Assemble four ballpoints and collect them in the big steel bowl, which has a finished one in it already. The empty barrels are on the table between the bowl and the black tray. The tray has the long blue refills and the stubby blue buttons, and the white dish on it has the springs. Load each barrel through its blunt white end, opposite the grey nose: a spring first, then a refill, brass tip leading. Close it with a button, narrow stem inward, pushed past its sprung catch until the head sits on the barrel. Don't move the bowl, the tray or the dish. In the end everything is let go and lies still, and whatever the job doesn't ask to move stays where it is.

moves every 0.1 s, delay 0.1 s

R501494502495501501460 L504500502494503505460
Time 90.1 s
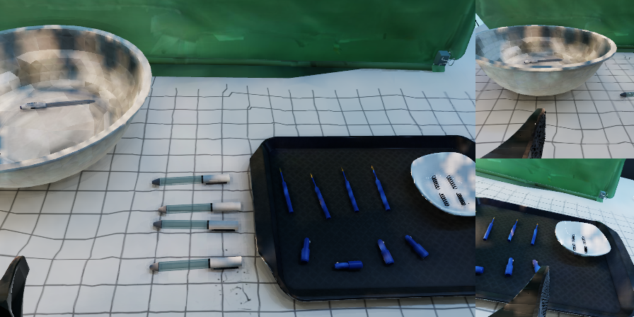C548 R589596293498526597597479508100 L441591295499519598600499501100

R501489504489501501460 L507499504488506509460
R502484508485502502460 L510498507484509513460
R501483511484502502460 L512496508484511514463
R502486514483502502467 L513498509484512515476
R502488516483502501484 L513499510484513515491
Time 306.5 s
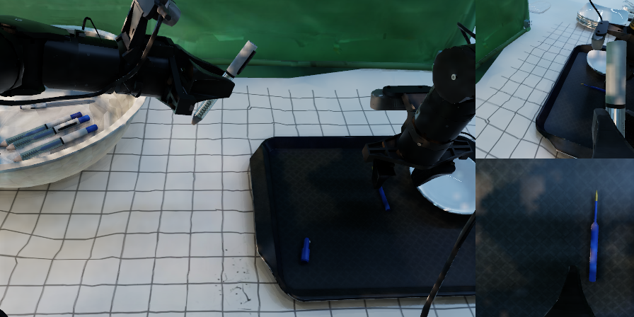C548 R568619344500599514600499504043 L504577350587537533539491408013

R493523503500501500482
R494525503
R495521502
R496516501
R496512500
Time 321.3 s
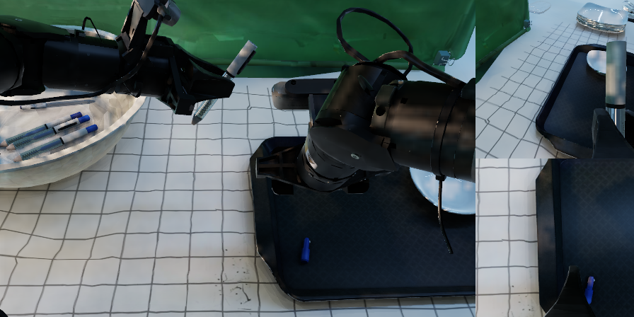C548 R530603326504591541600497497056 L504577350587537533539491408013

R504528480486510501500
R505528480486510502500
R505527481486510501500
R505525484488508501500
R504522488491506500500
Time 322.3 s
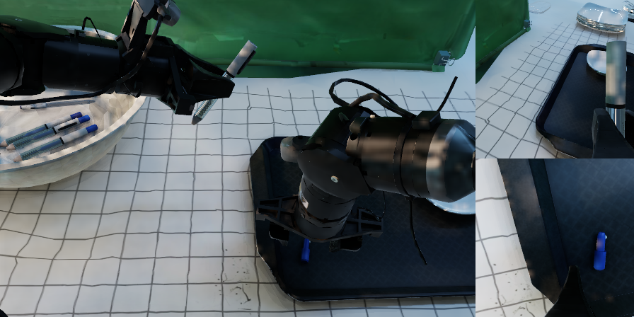C548 R531619316506598518598498481056 L504577350587537533539491408013

R502512496496503501500
R502512496496502500500
R502509497497502500500
R501506497
R501504498
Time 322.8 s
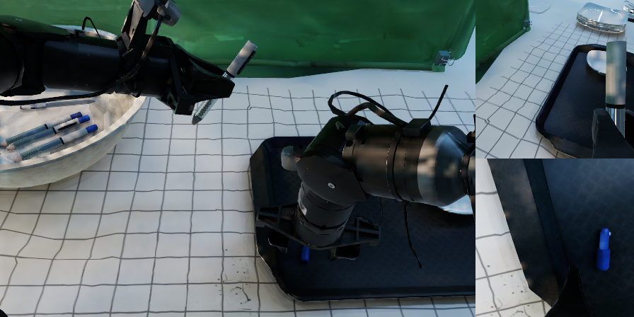C548 R531621315506599516598498479056 L504577350587537533539491408013

R501503498
R501503498
R501503498
R502503498
R502502499
hold
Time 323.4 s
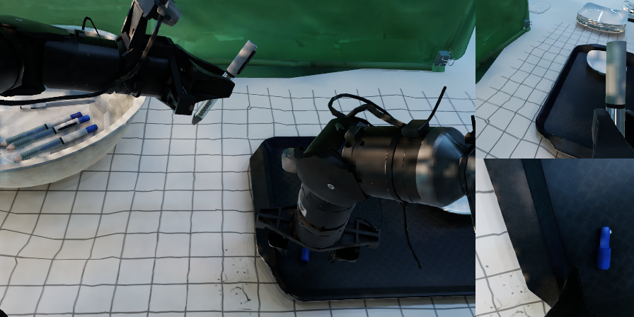C548 R531622315506599514598498478056 L504577350587537533539491408013

hold
hold
hold
R500504500500500500473
R500508499499500500473
R500510499500500500485
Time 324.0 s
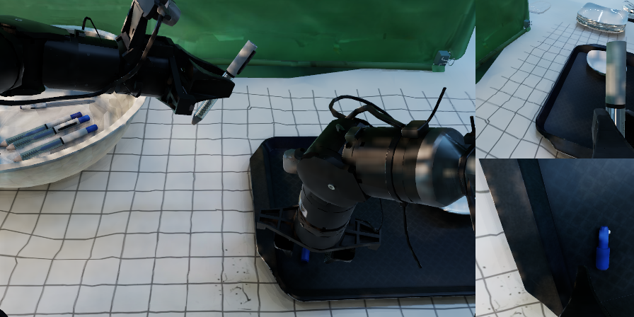C548 R532623315506599514598497478031 L504577350587537533539491408013

R500510499
R499513500
R499516501
R499514501
R499510501
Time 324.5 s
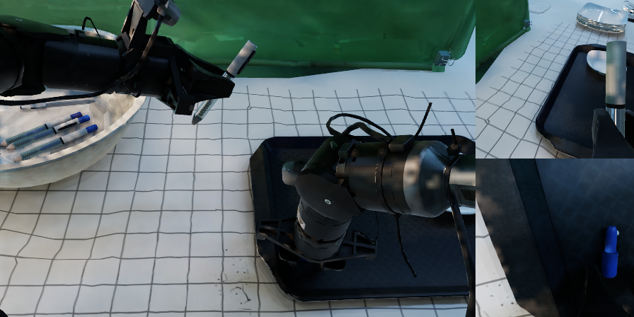C548 R532629314506599513597497478029 L504577350587537533539491408013

R499506502
R500507501
R500507501
R500507500
R501507499500499499472
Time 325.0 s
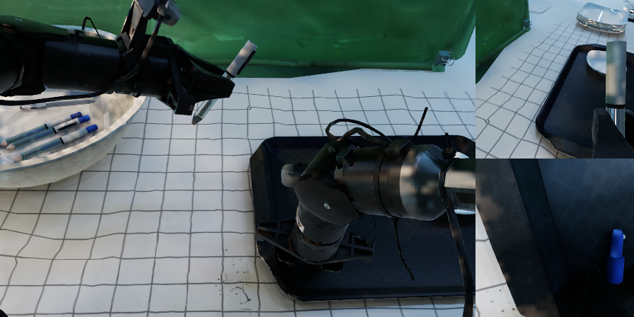C548 R531629315505599514597499477029 L504577350587537533539491408013

R501506499500499499472
R503507498499499498486
R504507497498500498491
R504506497499500498491
R504506497499500498491
R504483499499499497491
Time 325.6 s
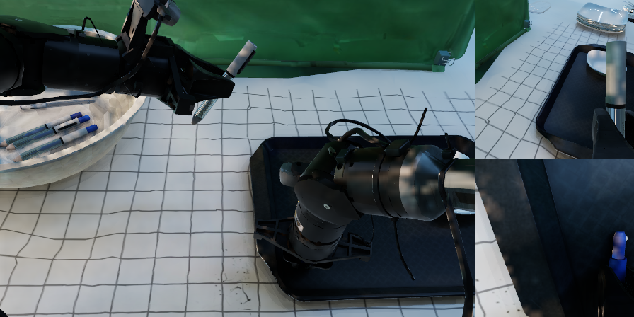C548 R530629315503599515597500477010 L504577350587537533539491408013

R504460499500498497491
R503445509506494496491
R499434521514490498491
R498451519511468494491
R497470511506449488491
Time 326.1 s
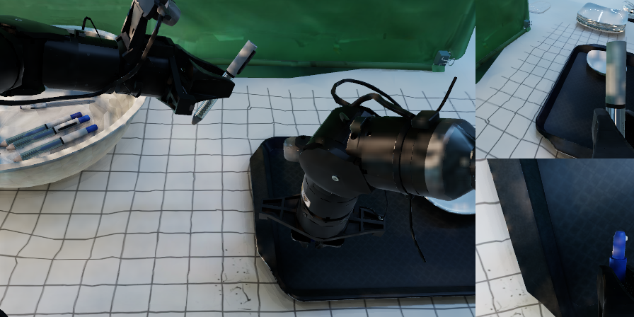C548 R532615319507597522599495488010 L504577350587537533539491408013

R497484504501435483491
R496487502499431482491
R496488501498429482491
R496488501498429482491
R496487502498429482491
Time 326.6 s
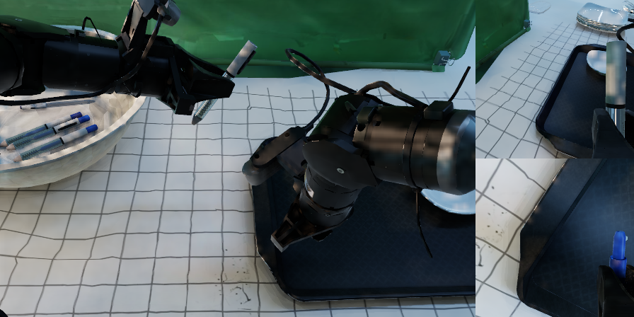C548 R533614320508597525564476573010 L504577350587537533539491408013

R496488502498430482491
R496487502498430482491
R496488502498430482491
R496472512506449486491
R497457522514466491491
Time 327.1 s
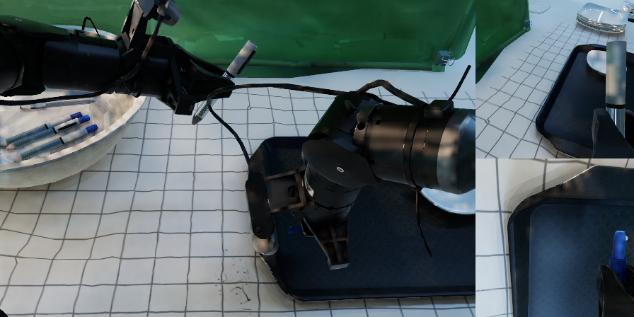C548 R534613321509596527470477593010 L504577350587537533539491408013

R497444529519480495491
R497439531521483497491
R497438530522484497491
R497438529522484497491
R497438530522485497491
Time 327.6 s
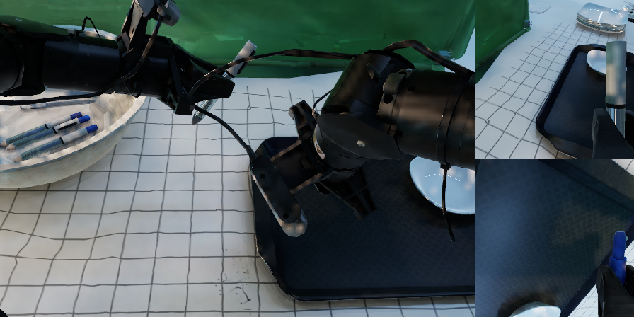C548 R534595333507586551447460575010 L504577350587537533539491408013

R495437531522484497491
R493436531522484498491
R492435531523484498491
R491434531523484498491
R489433531523485498491
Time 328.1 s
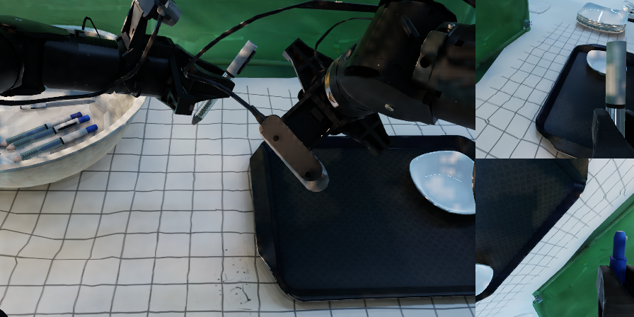C548 R531577345498570571430448549010 L504577350587537533539491408013

R484433530523485498491
R481433529523485498491
R476436529523485498491
R473439528522485497491
R478460517516490499491
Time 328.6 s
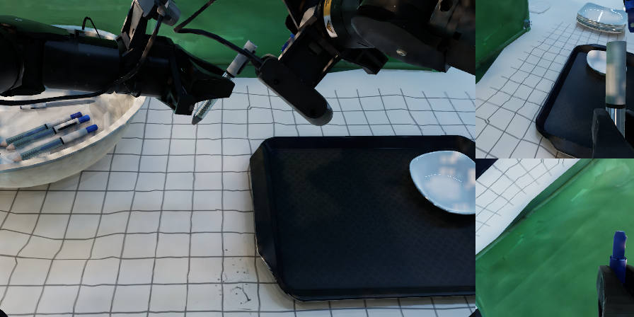C548 R523556357484549586420443518010 L504577350587537533539491408013

R486480506510494500491
R491493499505498502491
R493497497503499502491
R492497496503499503491
R492496495503498503491
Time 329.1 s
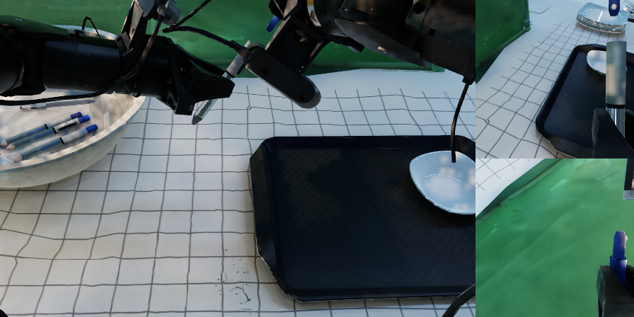C548 R520556359482544588418444511010 L504577350587537533539491408013

R492495495503498503491
R492494495502498503491
R492493496502499503491
R493491496503499503491
R495490497503499502491
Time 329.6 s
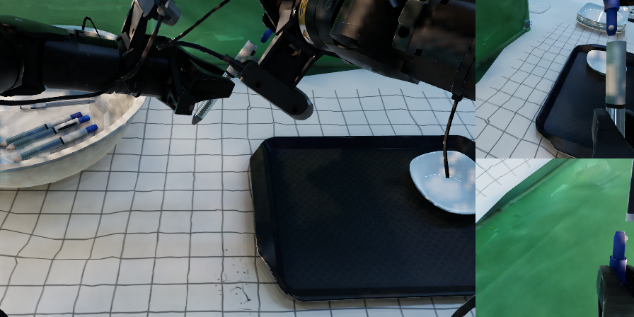C548 R518559359482544588418443511010 L504577350587537533539491408013

R496488497503499502491
R496487497502498502491
R496487497502498503491
R496487497502498503491
R496488497502499503491
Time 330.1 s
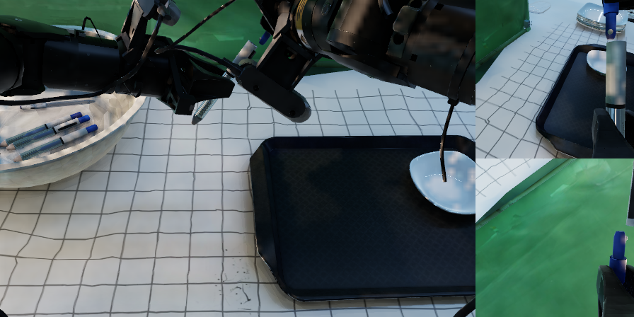C548 R518559358481543588418444510010 L504577350587537533539491408013

R498489498502499502491
R499490498
R500493499
R500496500
hold
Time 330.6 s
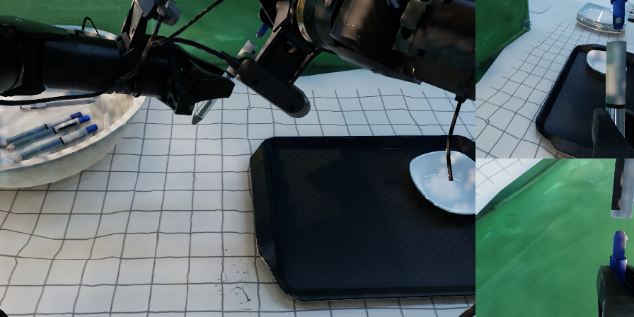C548 R517556358480542589419442509010 L504577350587537533539491408013

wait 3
R499503500
R498506500
R498507500
R499507500
R500508500
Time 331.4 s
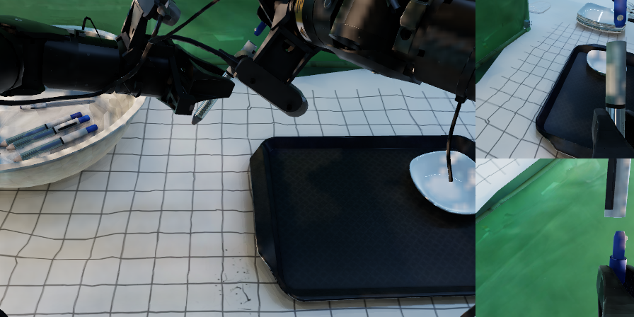C548 R517556358479541589420441508010 L504577350587537533539491408013

R500507501
R500507501
R500507501
R500506501
R500506500
R500506500
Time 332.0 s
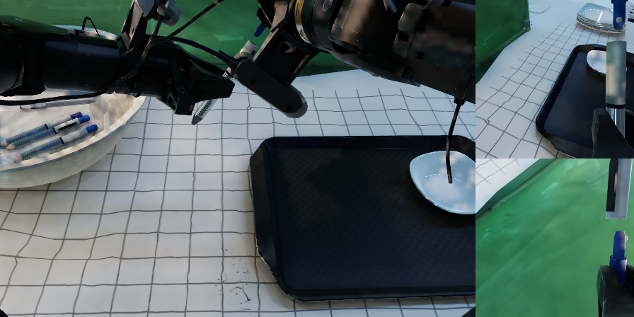C548 R517557358479541589420441508010 L504577350587537533539491408013

R500505500
R500502501
hold
hold
hold
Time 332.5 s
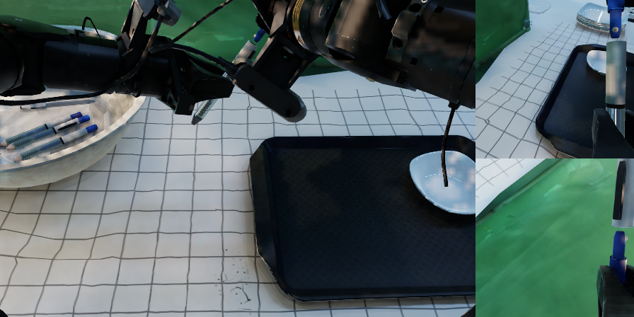C548 R517558358480542589419442509010 L504577350587537533539491408013

hold
R500501500
R499503499
R498504499
R497505498
R497504498
R497504498
R497503498
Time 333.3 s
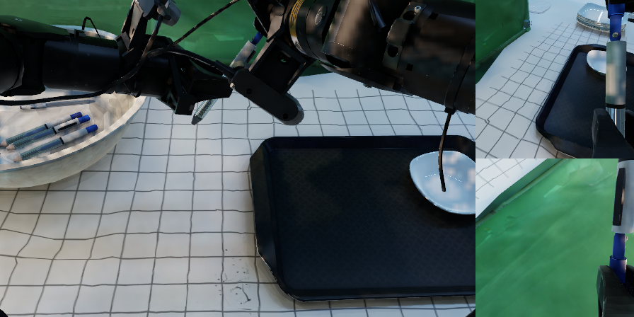C548 R516559357480541589419442508010 L504577350587537533539491408013

R497503498
R498503499
R499503500
R499503499
R499502499
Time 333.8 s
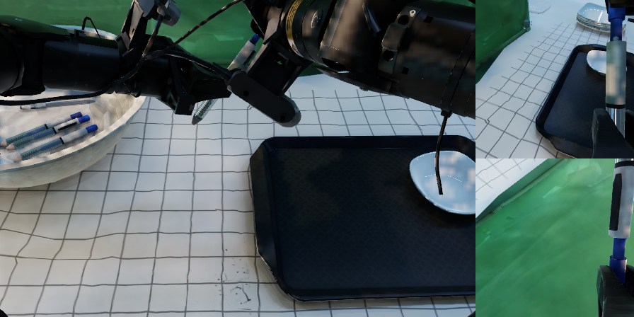C548 R515559357479541589419442508010 L504577350587537533539491408013

R499502499
R499502499
R499502499
R499502499
R499502499
R499502499
hold
R498504499
R497505498
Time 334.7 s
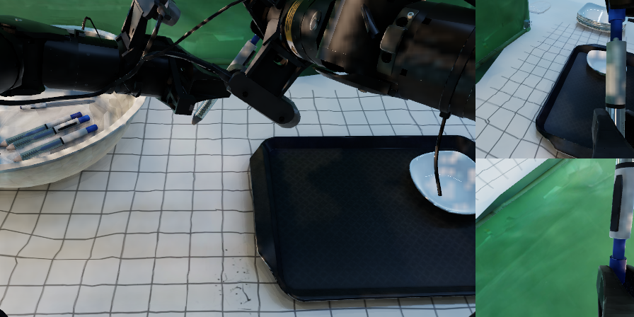C548 R515559357480541589419442509010 L504577350587537533539491408013

R495508498
R493509497
R496506498
R497504499
R497504499
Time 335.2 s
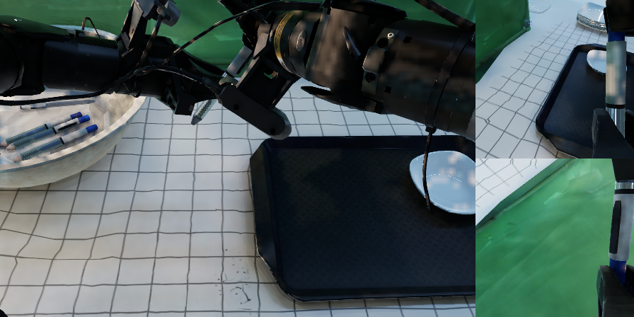C548 R513562356480541589419442508010 L504577350587537533539491408013

R497505499
R497505499
R497505498
R499502499
R501500500
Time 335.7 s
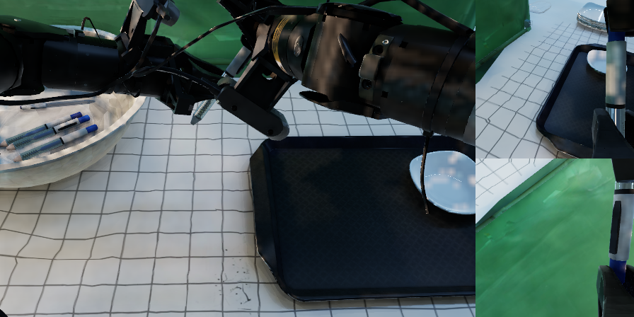C548 R513562356480540589419441508010 L504577350587537533539491408013

hold
hold
hold
hold
hold
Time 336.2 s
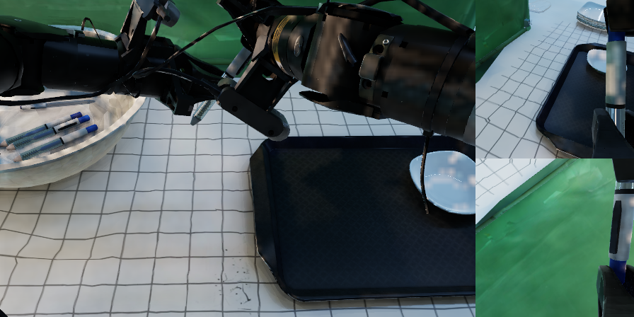C548 R513563356480541589419442508010 L504578350587537533539491408013

hold
hold
R500499501500500501517
R500499501500500501517
R501499501500500500513
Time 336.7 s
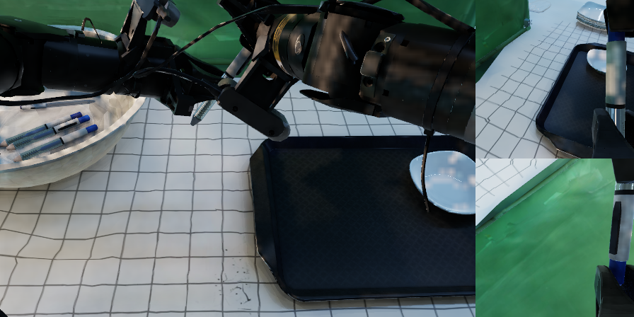C548 R513563356479542588419442508025 L504577350587537533539491408013

R502499501
R502499502
R502498501
R502499501
R512488505
R522478509
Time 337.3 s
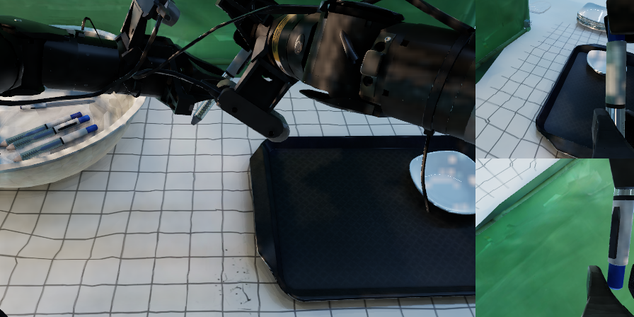C548 R513563356479542588419442508026 L504577350587537533539491408013

R523475509
R526474503 L486504506500499504490
R528477497 L472507511501497507490
R527481495 L467509512501497509490
R529484494 L460512514500496510490
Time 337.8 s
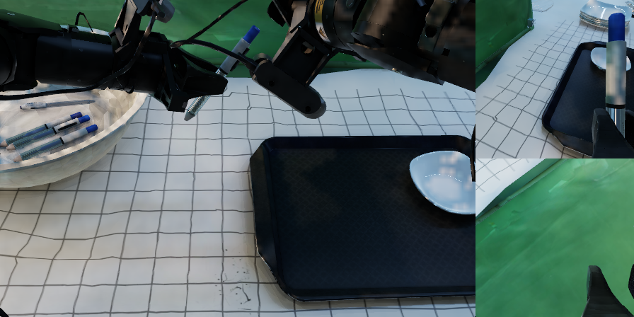C548 R523555357480542588419443509026 L499578353584540536541495409013

R531485494 L458513514500496510490
R529486494 L461514513499496510490
R518489496 L460516514499496510490
R508493497 L458517514498496510490
R502496498 L460516513499497510490
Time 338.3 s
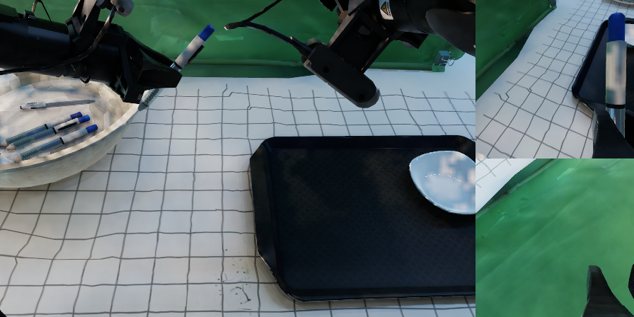C548 R533551356480542588419443509026 L483580358577549541546503411013

R502497499 L459516513499496510490
R502497499 L458516514499496510490
R502497499 L460516513498496509490
R501497499 L458516513498496510490
R501498499 L457517514498496510490
